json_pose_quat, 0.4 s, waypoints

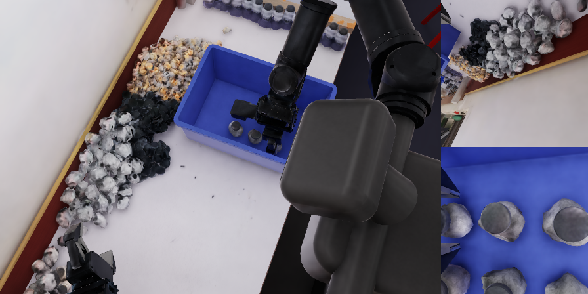R 179 -274 35, -13 1 -99, 0 -100 -1, 54. L 472 184 303, 50 -72 -48, 49 -23 84, 105. Camera 166 212 1195, 13 -33 -93, -93 -37 0
{"right": {"position": [0.179, -0.274, 0.035], "rotation": [0.003, -0.998, -0.001, 0.063], "gripper": 0.054}, "left": {"position": [0.472, 0.184, 0.303], "rotation": [0.501, 0.780, 0.366, 0.082], "gripper": 0.105}}

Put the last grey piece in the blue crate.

{"right": {"position": [0.182, -0.274, 0.153], "rotation": [0.005, -0.998, 0.002, 0.060], "gripper": 0.070}}
